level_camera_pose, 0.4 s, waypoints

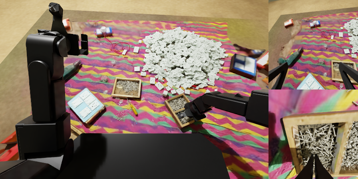R 321 695 215, -1 100 0, -34 0 94, 3. L -240 305 386, -9 55 83, 99 15 1, 99. Base. Camera 751, 0 87 49, 100 1 0
R580674304499600500466500594003 L440576346491555583599515501099 B500500500

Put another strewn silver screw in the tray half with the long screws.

R582676304501600499468501595000
